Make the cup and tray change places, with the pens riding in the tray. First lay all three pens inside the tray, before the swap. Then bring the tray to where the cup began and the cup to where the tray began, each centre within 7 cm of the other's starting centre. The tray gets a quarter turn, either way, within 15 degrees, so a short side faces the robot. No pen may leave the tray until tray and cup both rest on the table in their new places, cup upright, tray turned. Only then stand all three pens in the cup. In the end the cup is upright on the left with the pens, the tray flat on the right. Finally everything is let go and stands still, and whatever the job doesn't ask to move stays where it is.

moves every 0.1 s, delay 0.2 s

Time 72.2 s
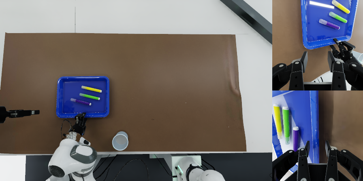C584 R423712229500584554500554416042e522622136 L374675237556583503583444503044e390577136

R492499503503498499460
R494501503503499499460
R496502502503499499475
R497503501502500499484
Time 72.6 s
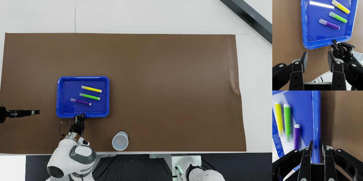C584 R421711229499584554500554416021e522623135 L374675237556583503583444503044e390577136

R498503501501500499484
R499503501500500499484
R499503501
R500503501
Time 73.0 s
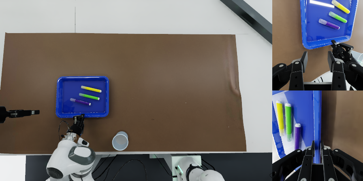C584 R420711229499583556501556417016e521625134 L374675237556583503583444503044e390577136

R500503501
R500503501
R500497501
R500491501
R500487501e499503491
R500483501e499503489
R500484501
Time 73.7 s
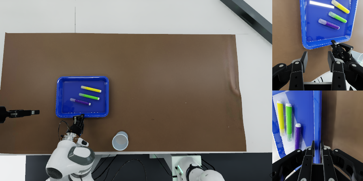C584 R420710229500583556501556417016e521625134 L374675237556583503583444503044e390577136

R500488501
R502491501
R503492503
R504492503
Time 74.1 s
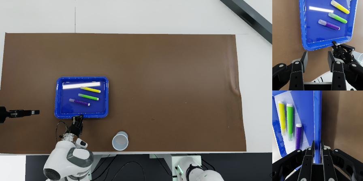C584 R419709229499583555502555417016e520627132 L374675237556583503583444503044e390577136

R504492503
R503493501
R502495499
R502497498
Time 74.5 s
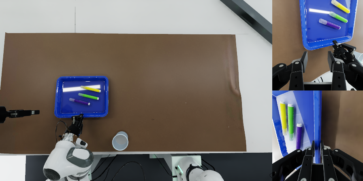C584 R420707230500583556502556417016e520627132 L374675237556583503583444503044e390577136

R501499497
R502500497
R502500498
R502500498
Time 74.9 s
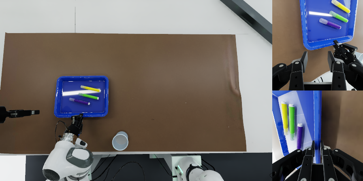C584 R420706230500582557502557418016e520627131 L374675237556583503583444503044e390577136

R502501498
R501502498
R501502499
R501502499
R501502499
R501503499
R501503499
R501503499
R501503500
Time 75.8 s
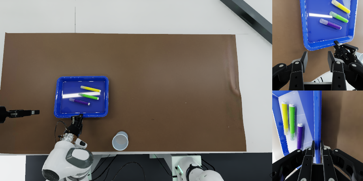C584 R420706230500583556502556417016e520626131 L374675237556583503583444503044e390577136

R501502500
hold
hold
hold
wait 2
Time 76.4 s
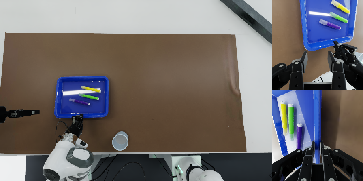C584 R420707229500583556502556417016e520626131 L374675237556583503583444503044e390577136

R499499501
R508499503500498500490
R517499505500496500490
R531499507499492500490
R543498508499489500490e519466483
R558497509498486500490e527455485
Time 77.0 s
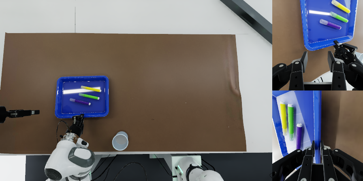C584 R422707230498583555503555417016e521624131 L374675237556583503583444503044e390577136

R570496509498484499490
R580495509497483500490
R585494509496482500490
R588493510496481500490
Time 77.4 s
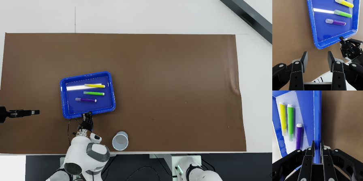C584 R436708234491583555517556419016e527614129 L374675237556583503583444503044e390577136

R589491511495481501490
R586490512495481501490
R583489514496481501490
R572488514496484502490
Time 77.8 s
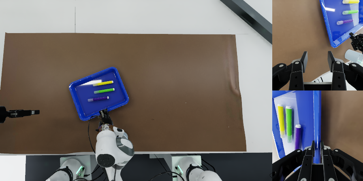C584 R460709237482584551534554423016e540598134 L374675237556583503583444503044e390577136

R561487514496486503490
R551487515497489503490
R546487516498490503490
R542488518499492502490
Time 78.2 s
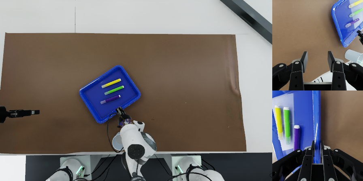C584 R481709239475586543548550428016e556586146 L374675237556583503583444503044e390577136

R541489520500493502490
R540489521500494502490
R541489522500495502490
R544489523500495502490
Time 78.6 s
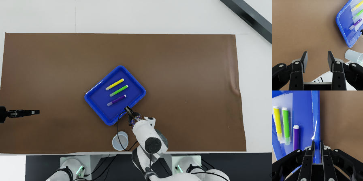C584 R492709240470587538557549434016e569582154 L374675237556583503583444503044e390577136

R546490524500495502490
R547491523500495501490
R547491521499494501490
R550492521498493502490
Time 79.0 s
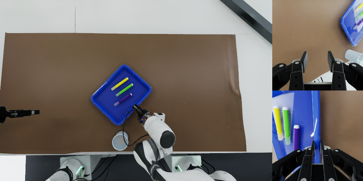C584 R504708243467587535563549439016e576580156 L374675237556583503583444503044e390577136

R554493520498492502490
R563493520497491502490 L505501497499502500500
R572493521497490502490 L511501494499503501500
R580493521497489502490 L520502489499506503500
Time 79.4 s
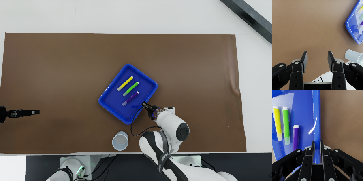C584 R518708247465588531571547447016e582579155 L374675237556583503583444503044e390577136

R584492520498488502490 L529502483498508504500
R585492519498488502490 L546503471498513508500
R585492518498488502490 L559502460498517511500
R583493517498489501490 L571502449500520515500
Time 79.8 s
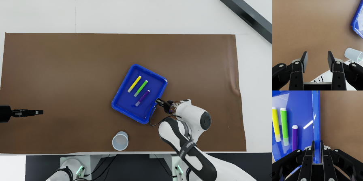C584 R539708251462590523579544458016e591577154 L380676236556583499583444499044e390577135

R582493517499489501490 L577502442501521517500
R579493517499491501490 L578503439503521519500
R579493518499491500490 L575504439504521520500
R575493518499493499490 L572506441506520520500
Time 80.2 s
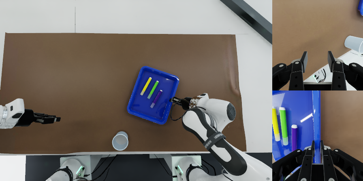C584 R562708253459590515585544470016e599577153 L403677227548587486585450481044e395578125

R571494518500494499490 L570507444507520520500
R568495518500495499490 L569508446509520519500
R567495518500496498490 L570508449510520517500
R566496518500497497490 L571508451512519515500
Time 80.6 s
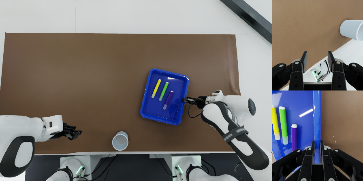C584 R581707253457590510587544479016e603577153 L430678211530593480583464457044e398582110

R565496517500497497490 L572507453512518513500
R561496516500498497490 L568507456512517511500
R558496515500499497490 L564505460512516510500
R552496514499500497490 L557503467511514508500
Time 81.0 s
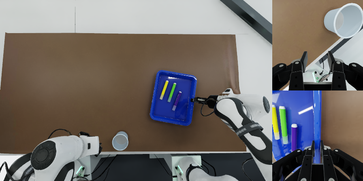C584 R595707253457590508589543484016e603578155 L454680196513598483573479435044e396585102

R548495514499500497490 L553501472510512506500
R543495514 L545502478508510505500
R540495514 L540503482507508504500
R534495513500501497490 L530504489504505503500
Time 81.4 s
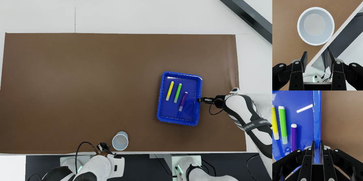C584 R604707253458590506589543486016e603578157 L472681185504600493561492421044e396586099

R529496513500502497490 L521504494503502503500
R525499513500502497490 L513503497502501503500
R524502513500502498490 L510503499502500503500
R524505513500502498490 L508503499503500503500
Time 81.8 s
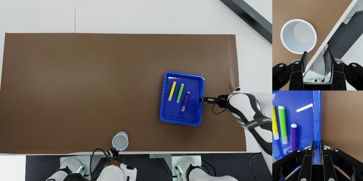C584 R607707253458590505590543487016e602578158 L482682180503600497554496416044e397586099

R524509513500502498490 L508503499503500503500
R523508513500502498490e491506522 L504502500503499504500
R523507513500502497490e492505520 L502502501503498504500
R523505514500503497490 L499502503503497504500
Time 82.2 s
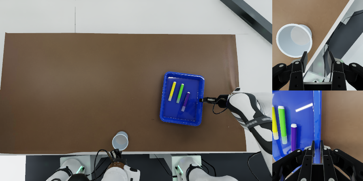C584 R608708253457590505589543488016e601578159 L485682178503600498552496415044e398586101

R522504514500503497490 L498502504503497504500
R522504514500503497490 L497502505502497504500
R522504514500503497490 L497502505502497504500
R521504513500503498490 L498502503502498503500
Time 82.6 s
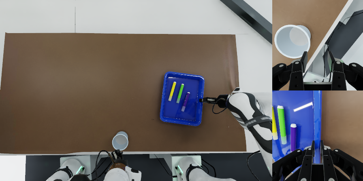C584 R608708253458590505590543488016e601579160 L486682178503600498552497415044e398585101

R516504511 L499502502
R508503507
R502502503
hold
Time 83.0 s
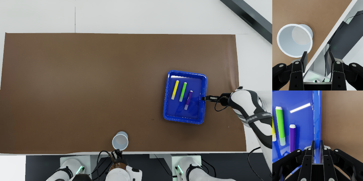C584 R613709255460591506590540486017e600580163 L485682179500600500553500415044e398585102

R497498499
R497498499
R496498499
R496498498
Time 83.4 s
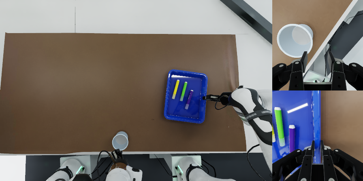C584 R614710256460592506590540486017e599580165 L485683179500600500554500416044e398585102

R496498498
R496499498
R496499498
R496499498
R496499498
R496498498
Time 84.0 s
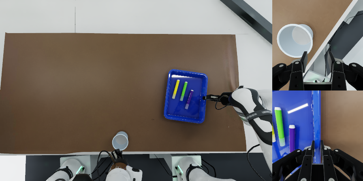C584 R614710256460591506590540485017e599580165 L485683179500600500554500416044e398585102

R496498499
R497498498
R497498498
R497498498
R498499499
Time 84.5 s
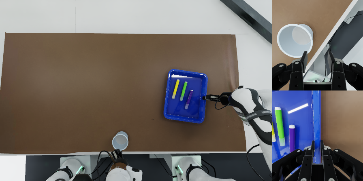C584 R614710256460591506590541485017e599580165 L485683179500600500554500416044e398585102

R499499499
hold
hold
hold
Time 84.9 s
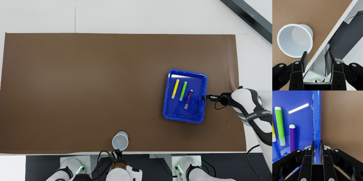C584 R613710256459591506590541484017e599580164 L485683179500600500554500416044e398585102

R501499500501499499527 L500507505
R501499500501499499527 L501515510
R501499500501499499528 L502528514
R502500500501499499519 L502539515
R503501500500499499507 L503543510
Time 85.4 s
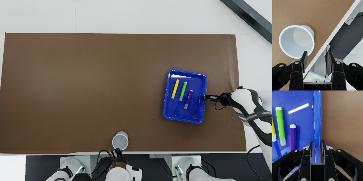C584 R613709256459591506590541485031e599580164 L485683181500600501554501416044e399585103

R503502499 L503542504497502500500
R504491499 L503535499496502500500
R505480499 L503528497497502500500
R506461499 L502519497
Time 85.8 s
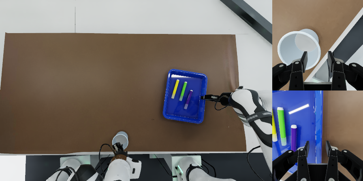C584 R613709256459591507590541485044e600579163 L485693184500600502555502416044e403583107

R507444500 L502512498
R497442505497502500500 L501508498
R489446510494503499500 L501506498
R473465519485504494500 L501506498499500500460
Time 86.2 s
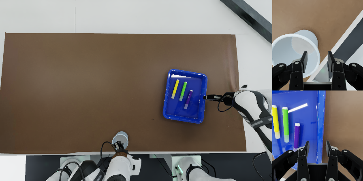C584 R614701256462592506591539487044e602578158 L486698184500600501554501416044e404582111

R459484528478504488500 L501506498499500500460
R446501538472505481505 L501505498499500500460
R440515547469505475505 L501504499499500500475
R443528551473505475505 L501503499499500500491
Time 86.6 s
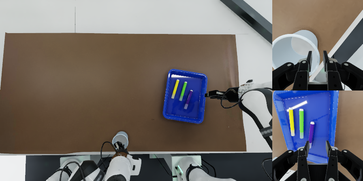C584 R605687259464593498591535480044e602578155 L486698184500600501554501416017e404582111

R447536553477504476500 L501503499499500500491
R457539548484502482500 L501503499499500500492
R464537541488502487500 L501503499
R472531534492502492500 L497492502
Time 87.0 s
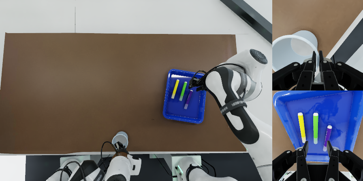C584 R585690271482596479595511470049e588584173 L486699184501600501554501416008e404582112

R474526527494502496500 L494481506
R477521521495502499500 L483470517499496500492
R480519516496502500500 L474460526499494501492
R486516511496502501500 L459463540499488501492
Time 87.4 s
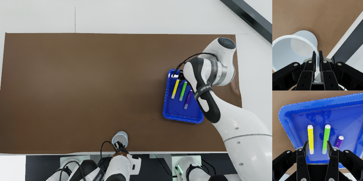C584 R576698280491596474596500470049e579593185 L485698185501600501555500416008e404582112

R490514507496502501500 L448469550500484501492
R493512504496503501500 L438478558501480500492
R494511503496503501500 L433484561501478500492
R495511502496502501500 L431488561501478501492
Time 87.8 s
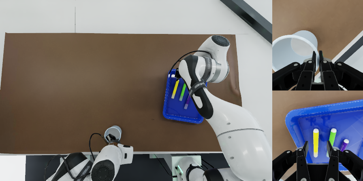C584 R573700283492596474596500471049e577595188 L475691198501600499566499424008e403581113

R495511502496502501500 L431490560501477501492
R497511503496502500500 L435492559500477501492
R499509503497501500500 L438494560500476500492
R500507503e502506507 L442494564500475499492
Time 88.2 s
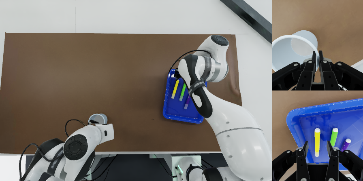C584 R572701283491596472595501469049e576596189 L454689218500600500581500442008e405581117

R500503502 L445494567499475498492
L448494567499475498492
R501495498 L451494566499476498492
R501495497 L457495561499478498492
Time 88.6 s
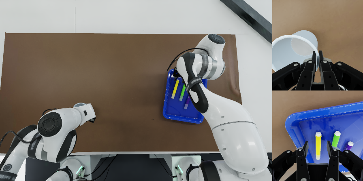C584 R571704284490595470595500469049e576599192 L433689236498600501593502463008e406579127

R500496497 L461495556499480498492
R500497496 L471502545499485498492
R501497496 L478509536500489498492
R502497496 L488517525500493499492
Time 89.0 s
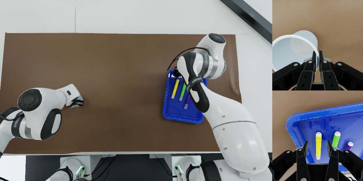C584 R571703284490595470595500468049e576599192 L418690253499600500599501483008e402578142

R503498496 L494521517500496499492
R502500496 L498517510
R502501496 L500511507
R501502497 L499503505
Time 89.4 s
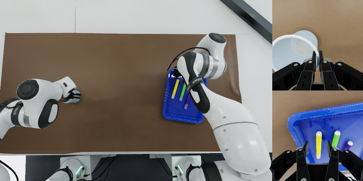C584 R571702284490595470595500469049e576599191 L413697259500600500599500490008e398579152

R501502498 L499503503
L499503502
L499503502
R500500502 L499503502
